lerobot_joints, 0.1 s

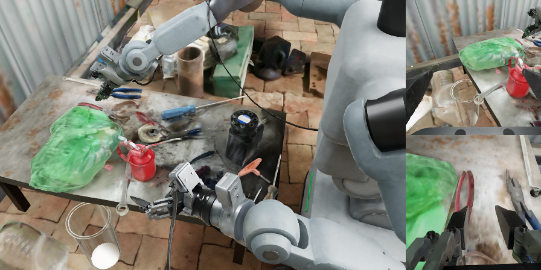R joints -152 -86 83 44 138 -20 34, 813 -73 61, 66 -9 -75, 5 -99 16, 34. L joints 98 -62 -73 -135 -37 35 27, 421 331 246, 93 -26 -26, -27 -96 -4, 101. Camera 169 717 859, 21 -66 -72, -95 -31 0
{"right_j1.pos": -152.4, "right_j2.pos": -86.1, "right_j3.pos": 82.7, "right_j4.pos": 44.3, "right_j5.pos": 137.5, "right_j6.pos": -20.0, "right_j7.pos": 34.0, "right_grip.pos": 34, "left_j1.pos": 98.2, "left_j2.pos": -62.2, "left_j3.pos": -72.9, "left_j4.pos": -134.8, "left_j5.pos": -37.5, "left_j6.pos": 34.7, "left_j7.pos": 26.7, "left_grip.pos": 100}

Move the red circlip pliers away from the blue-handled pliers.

{"right_j1.pos": -152.8, "right_j2.pos": -86.7, "right_j3.pos": 83.3, "right_j4.pos": 44.6, "right_j5.pos": 138.2, "right_j6.pos": -18.8, "right_j7.pos": 35.1, "right_grip.pos": 34, "left_j1.pos": 98.2, "left_j2.pos": -62.2, "left_j3.pos": -72.9, "left_j4.pos": -134.8, "left_j5.pos": -37.5, "left_j6.pos": 34.7, "left_j7.pos": 26.7, "left_grip.pos": 100}
